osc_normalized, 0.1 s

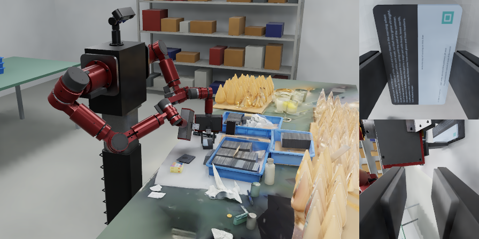R 376 55 165, -3 90 -44, 1 -44 -90, 21. L 423 203 36, 0 0 -100, -94 -33 0, 53. Camera 945 -1676 869, -32 88 -34, 94 34 0

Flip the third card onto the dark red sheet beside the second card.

[0.000, 0.000, 0.000, 0.000, 0.000, 0.000, 0.49, -0.002, -0.004, 0.090, -0.004, 0.001, -0.002, -0.26]
